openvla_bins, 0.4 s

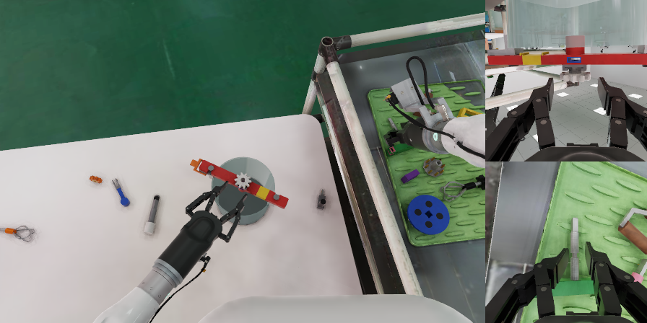R 370 -76 918, 6 -12 99, 90 -42 -11, 20. L -19 71 921, 56 -65 52, -82 -53 21, 50. Camera 1037, 0 -40 -92

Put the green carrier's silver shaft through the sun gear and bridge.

129 127 137 128 129 127 53 128 128 128 128 128 128 135
